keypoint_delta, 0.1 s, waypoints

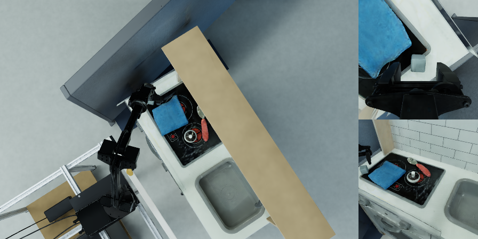R -106 1353 216, 0 100 0, -99 0 17, 56. Camera 1403, 0 99 11, 100 0 0

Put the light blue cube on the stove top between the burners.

R500518501500500502500500502
